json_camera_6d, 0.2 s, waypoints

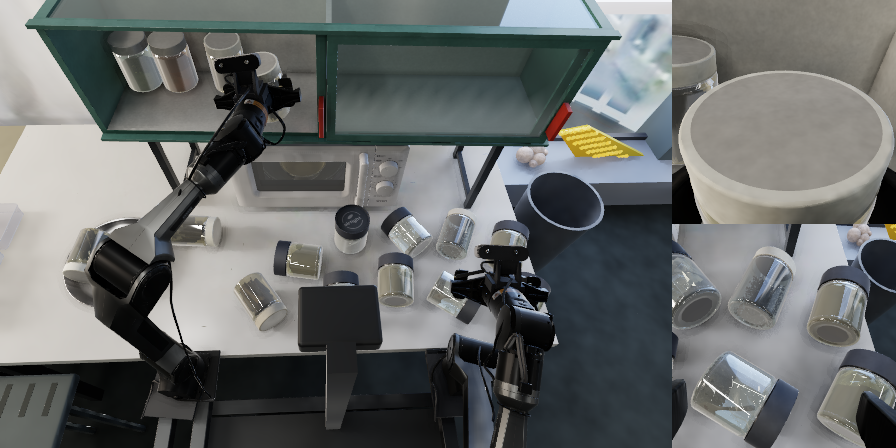R 300 105 774, 15 -19 97, 99 8 -14, 99. L -144 -285 797, 5 -68 73, 99 -5 -11, 79. Camera 918, 2 -54 -84
{"right": {"position": [0.300, 0.105, 0.774], "rotation": [0.053, -0.979, -0.196, 0.987, 0.081, -0.136], "gripper": 0.099}, "left": {"position": [-0.144, -0.285, 0.797], "rotation": [-0.107, -0.733, -0.672, 0.993, -0.047, -0.107], "gripper": 0.079}}

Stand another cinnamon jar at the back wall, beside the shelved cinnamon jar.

{"right": {"position": [0.300, 0.105, 0.774], "rotation": [0.052, -0.979, -0.197, 0.987, 0.080, -0.137], "gripper": 0.099}, "left": {"position": [-0.139, -0.303, 0.817], "rotation": [-0.049, -0.730, -0.682, 0.999, -0.022, -0.048], "gripper": 0.038}}
